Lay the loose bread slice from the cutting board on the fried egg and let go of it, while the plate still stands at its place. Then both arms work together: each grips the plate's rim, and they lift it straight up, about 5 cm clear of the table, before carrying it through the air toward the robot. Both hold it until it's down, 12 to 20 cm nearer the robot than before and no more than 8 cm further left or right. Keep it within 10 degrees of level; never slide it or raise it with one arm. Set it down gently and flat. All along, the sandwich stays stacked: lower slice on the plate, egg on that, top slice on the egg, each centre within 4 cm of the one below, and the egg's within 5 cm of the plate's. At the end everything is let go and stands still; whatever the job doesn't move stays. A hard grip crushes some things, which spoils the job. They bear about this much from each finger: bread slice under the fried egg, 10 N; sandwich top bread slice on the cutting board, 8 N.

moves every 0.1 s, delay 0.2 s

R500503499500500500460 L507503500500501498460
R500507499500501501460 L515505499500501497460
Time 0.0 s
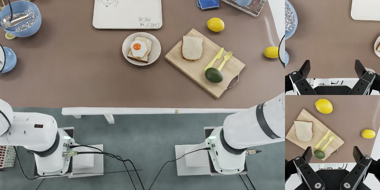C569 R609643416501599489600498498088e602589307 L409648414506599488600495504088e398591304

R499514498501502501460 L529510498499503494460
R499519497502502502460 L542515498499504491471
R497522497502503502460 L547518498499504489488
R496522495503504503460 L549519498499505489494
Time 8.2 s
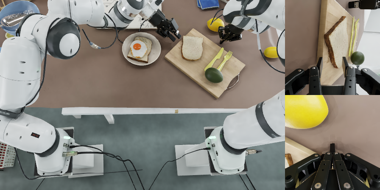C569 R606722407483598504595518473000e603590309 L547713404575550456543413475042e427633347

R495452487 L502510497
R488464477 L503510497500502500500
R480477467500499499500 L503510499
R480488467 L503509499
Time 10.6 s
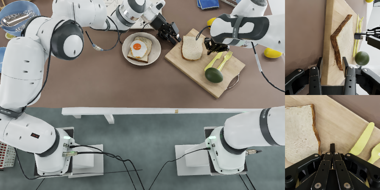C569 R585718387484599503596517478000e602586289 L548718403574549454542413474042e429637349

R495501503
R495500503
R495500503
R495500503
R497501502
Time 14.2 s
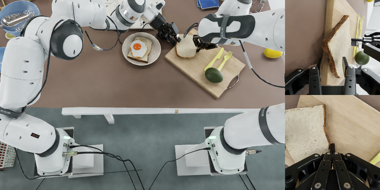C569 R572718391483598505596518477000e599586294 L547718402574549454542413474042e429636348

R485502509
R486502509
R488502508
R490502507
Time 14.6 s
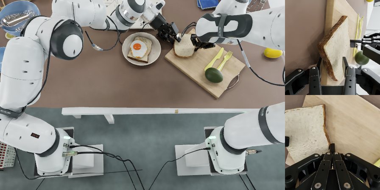C569 R569718392483598505596518477000e599586295 L547718402574550454542413474042e429636348

R492501506
R493501506
R493501506
R493502505
R496502504
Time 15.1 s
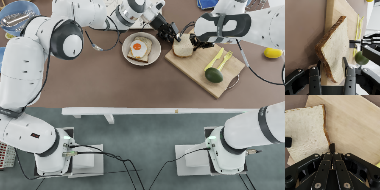C569 R568718393483598505596518477000e598587296 L547718402574550454542413474042e429636348

R499501503
hold
hold
hold
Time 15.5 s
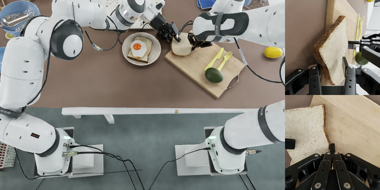C569 R566719394483598505595518476000e598587298 L547718403574550454542413474042e429636348

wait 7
L501497499500501499500
L501493499499501498500
L501484499497501495500
L501476500495501492500
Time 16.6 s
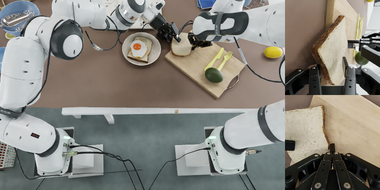C569 R567719394483598504595518476000e598587298 L547718402574550454542413474042e428636348

L502471501494500490500
L502469503493499489500
R502497498 L504474504494498490470
R504494497 L504480504496498492470
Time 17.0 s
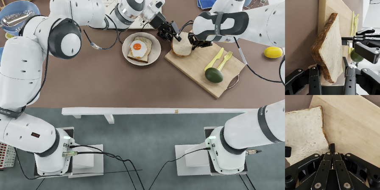C569 R567719394483598504595518476000e598587298 L547714401574546451539411476042e427636349

R508488494500499502529 L504484504497498494471
R512483491500498504529 L504484503498499495486
R511481487501495510528 L501476502498499495500
R509482485502492516515 L497467503498498495500
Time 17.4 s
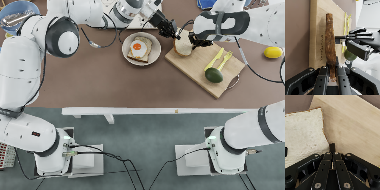C569 R567718395482598505595519476007e598587297 L547710401576541450535409478012e426635349

R506485483503490520500 L486460502498496496500
R504488483504490521500 L476459501497495496500
R501492486503492516500 L476468498497495497500
R498494488502493513500 L472477496497495498500
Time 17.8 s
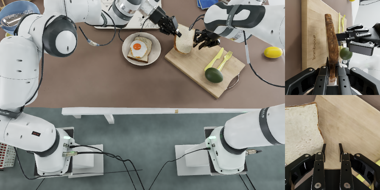C569 R570713393466594505592534482029e601586292 L547703402577540451533408478012e424632348

R496495490501494510500 L473485495498494498500
R495495491501495509500 L475489495498494497500
R497496492501496508500 L478491496498494497500
R498496493501496507500 L483492498499494497500
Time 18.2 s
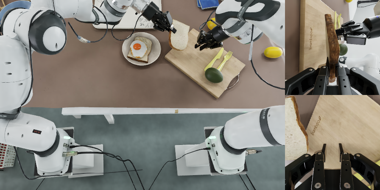C569 R570711390453588505588547488029e603586290 L539697401579540453534408480012e419624345

R498496494501497506500 L488492500499494497500
R498497494501497505500 L491492501500494497500
R498497495501498504500 L493492502500494497500
R498498495501498503500 L493492503500494497500
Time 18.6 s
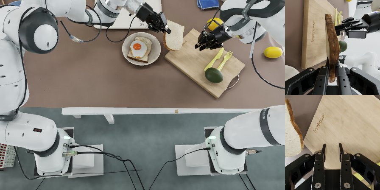C569 R570711389448585505585552491029e604586291 L533696400580539454535408481012e415619343

R498498494501498503500 L492492503500494497500
R499498494500498503500 L494493504500495497500
R499498495 L496493504500495497500
R500498497 L500493504500496497500
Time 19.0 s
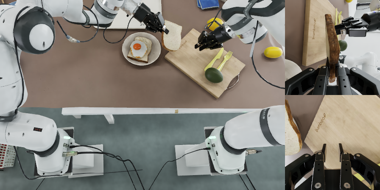C569 R569710389446584505584554493029e604586290 L530695399581539456535408482012e414617341

R500498499 L502493505500496497500
L503494505500496497500
L503494506500496497500
L502495504500497498500
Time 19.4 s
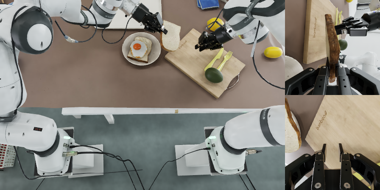C569 R569710388444583504583556493029e605586290 L529695399581539457535408482012e413615340

L500496503
L500498501
hold
hold
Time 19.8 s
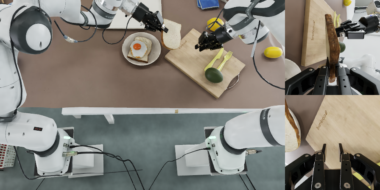C569 R569710388444583504583556493029e605586290 L530694400583538459534407483012e413615340

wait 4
R500501500 L495501500
L489501499
R494501501 L474503497
R488501501 L461504494
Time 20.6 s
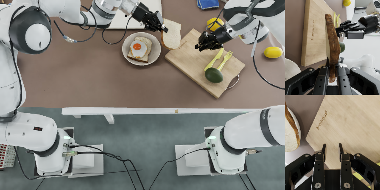C569 R569710388444583504583556493029e605586290 L530694400583538459534407483012e412614339

R488502501 L464502493
R479503502 L459501490
R472503504 L457500489
R471504505 L460500489
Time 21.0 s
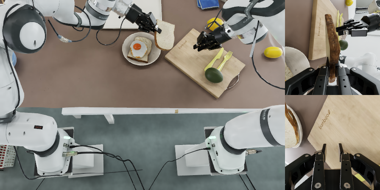C569 R567709388443582504582557494029e604586290 L521696400584538460534408483012e409612338

R466506507 L456502489
R463507509500502497500 L454503489
R468508509499502497500 L460502489
R464509511499502497500 L463506490
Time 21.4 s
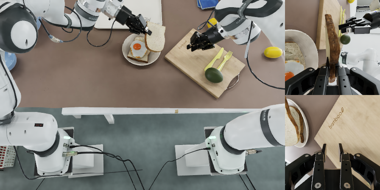C569 R558708387442581503581558496029e603586290 L509697398583538460534408483012e405609335

R460510513499503497500 L466511490
R467509514499503497500 L475509492
R463510515499503497500 L480514493
R459510515499503498500 L484517494
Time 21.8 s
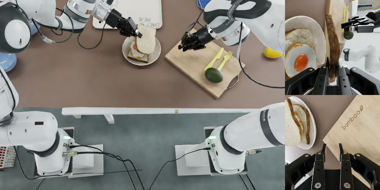C569 R547709387442582504581558496029e601586291 L499701396584538461534408483012e401607333

R467509515499503498500 L489513495
R466510514499502497500 L492514496
R467510514499502497500 L494515498
R472509514499503498500 L496514500
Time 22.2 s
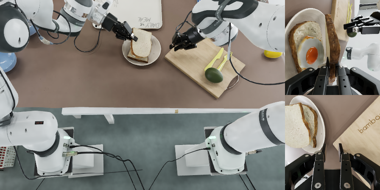C569 R537709388442582504582558496029e598586294 L494705395584538461534408483012e400607333

R477508513499503498500 L498513501
R486508512499503498500 L499511502498502499517
R492507511499503498500 L500508503499502499517
R494507511499503498500 L500507503499502499517
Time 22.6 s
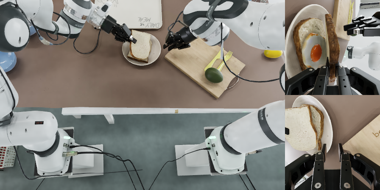C569 R531710388443582503582557496029e596587297 L493707394584538461534408483012e400607334

R495507510500503498500 L500505504
R495507510500503498500 L500505504
R495507509500503498500 L500504504
R494506508 L500503504
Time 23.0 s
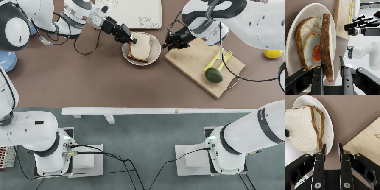C569 R530710389443582503582557496029e595587297 L493708393584538460534407483029e400608335

R495505506 L500501503
R498503504
R500501502
L500500498
